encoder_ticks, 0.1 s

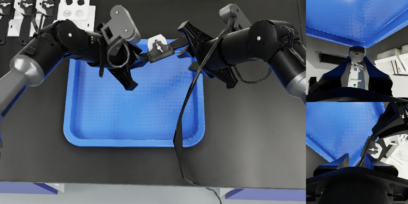R joints 22 99 -80 29 55 46, 349 -74 168, 24 52 -82, 50 66 56, 31. L joints -23 106 -77 -44 44 65, 373 34 131, 26 -67 -70, 90 43 -8, 23. Camera -3 0 846, 35 0 -94, 1 -100 0
2302,3171,1138,2378,2674,2571,31,1791,3251,1177,1549,2547,2785,23

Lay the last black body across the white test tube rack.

2318,3126,1200,2310,2618,2481,30,1791,3251,1177,1549,2547,2785,0
